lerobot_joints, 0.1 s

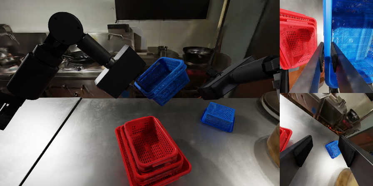R joints 50 72 127 102 66 -38 -117, 610 -251 336, 82 3 -58, 35 -82 46, 51. L joints -24 92 140 52 88 93 -91, 574 3 328, 25 -62 -74, 36 -65 67, 12. Torso joints 494. Base. Camera 134 -3 580, 86 3 -51, 3 -100 -1
{"right_j1.pos": 49.8, "right_j2.pos": 72.0, "right_j3.pos": 127.2, "right_j4.pos": 102.2, "right_j5.pos": 66.3, "right_j6.pos": -37.7, "right_j7.pos": -117.3, "right_grip.pos": 59, "left_j1.pos": -24.3, "left_j2.pos": 91.6, "left_j3.pos": 139.7, "left_j4.pos": 52.2, "left_j5.pos": 88.1, "left_j6.pos": 93.4, "left_j7.pos": -90.6, "left_grip.pos": 13, "t1.pos": 494.2, "forward.pos": 0.0, "left.pos": 0.0, "turn_left.pos": 0.0}

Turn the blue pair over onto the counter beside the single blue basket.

{"right_j1.pos": 51.8, "right_j2.pos": 71.0, "right_j3.pos": 132.4, "right_j4.pos": 101.1, "right_j5.pos": 69.4, "right_j6.pos": -35.9, "right_j7.pos": -110.1, "right_grip.pos": 52, "left_j1.pos": -20.1, "left_j2.pos": 89.7, "left_j3.pos": 136.8, "left_j4.pos": 50.1, "left_j5.pos": 88.4, "left_j6.pos": 83.2, "left_j7.pos": -87.4, "left_grip.pos": 0, "t1.pos": 494.2, "forward.pos": 0.0, "left.pos": 0.0, "turn_left.pos": 0.0}
